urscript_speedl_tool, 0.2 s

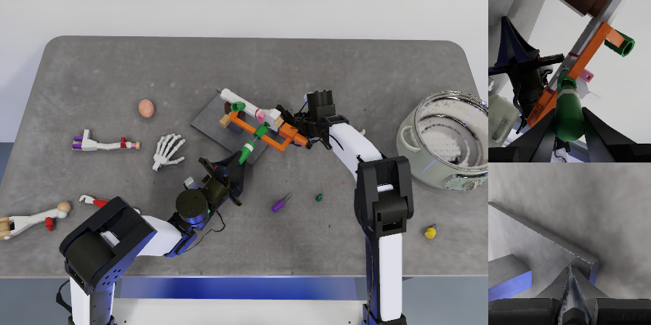R 104 906 535, -63 70 35, 60 72 -35, 0. L 8 783 383, 56 -1 83, -46 -83 31, 22. Camera 928, 2 90 43, 100 -2 0

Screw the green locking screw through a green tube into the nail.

speedl(in_tool([-0.002, -0.001, 0.001, 0.00, 0.00, 0.00]), a=5) # right
rq_move(255) # right
speedl(in_tool([-0.003, 0.001, 0.022, 0.02, 0.02, -0.85]), a=5) # left
rq_move(255) # left
